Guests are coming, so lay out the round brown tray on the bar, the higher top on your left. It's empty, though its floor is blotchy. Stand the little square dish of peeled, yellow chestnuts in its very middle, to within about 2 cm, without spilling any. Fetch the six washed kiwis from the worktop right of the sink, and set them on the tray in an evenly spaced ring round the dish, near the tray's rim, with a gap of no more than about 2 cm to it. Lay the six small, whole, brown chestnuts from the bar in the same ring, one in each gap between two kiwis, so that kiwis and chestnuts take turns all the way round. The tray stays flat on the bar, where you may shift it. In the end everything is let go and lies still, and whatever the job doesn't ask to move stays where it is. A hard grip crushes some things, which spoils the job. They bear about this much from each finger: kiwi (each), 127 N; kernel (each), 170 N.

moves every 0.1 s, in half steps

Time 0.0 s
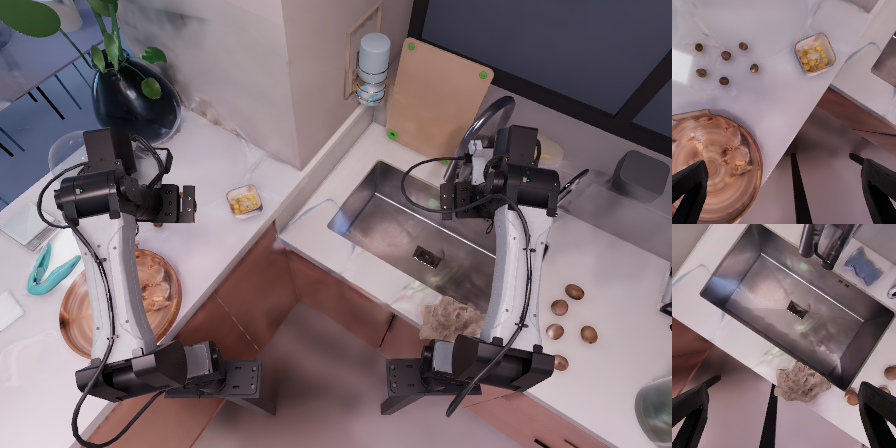C561 R568668356500589546600499502098 L419665351498587548600501502098

L502514512498498500495
L504528522496496500495
L507548538492492498492
L507560550490488498493
L505566558488484498492
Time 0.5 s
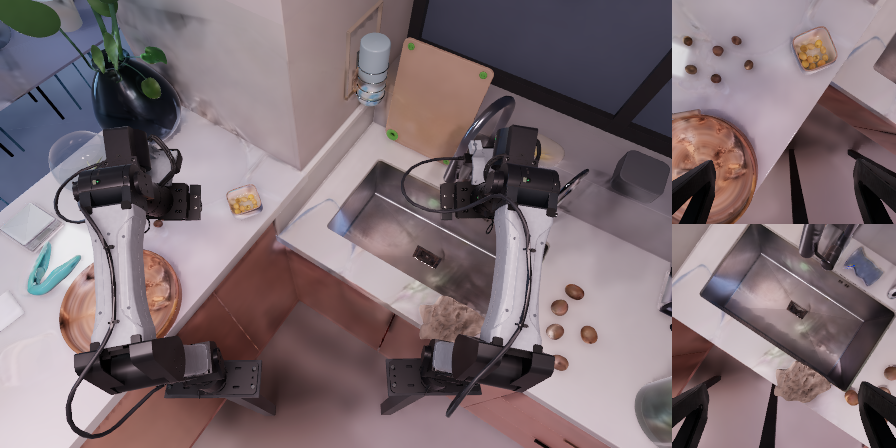C561 R568668356500589546600499502098 L421672356498590544600501503087

L503566560490480500492
L503564560490478500492
L503562558488476500492
L503562558488476500492
L505564558486476498492
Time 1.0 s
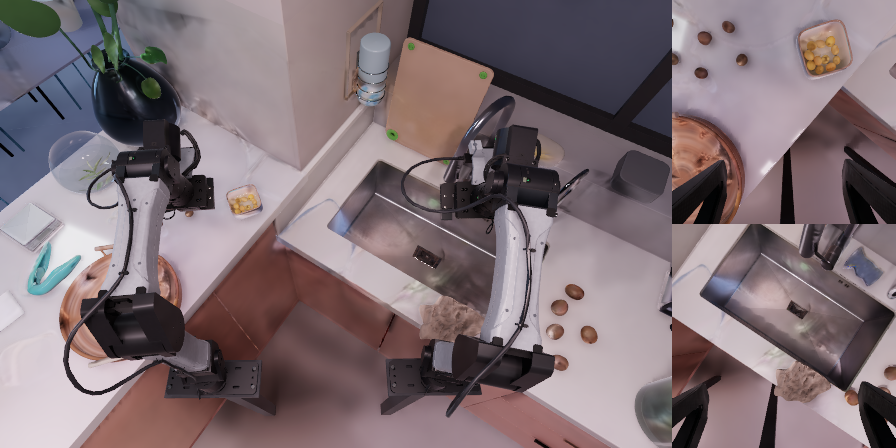C561 R568668356500589546600499502098 L423687367495594533599501513073

L505564556486476500492
L505560556486476500492
L505554558488476500492
L505550558488474500492
L505552558488476500492
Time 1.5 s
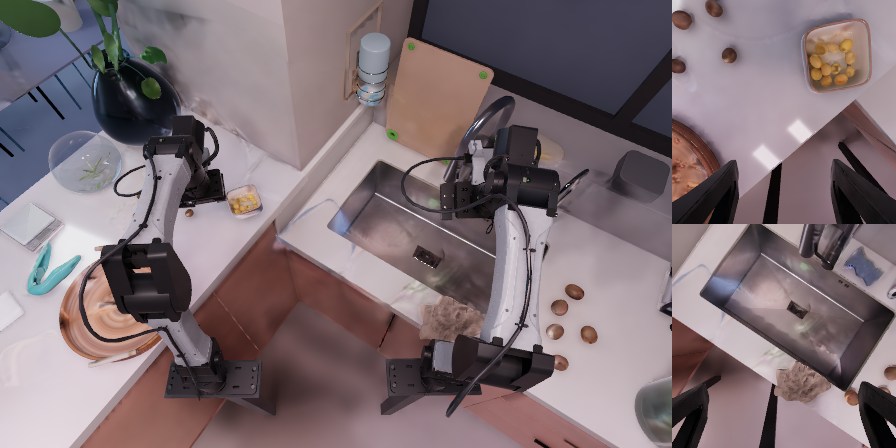C561 R568668356500589546600499502098 L424701378492597521597502525058

L507556556486476500492
L507558552486478500492
L509556546486478502492
L507538530490484502492
L504530522490486502492
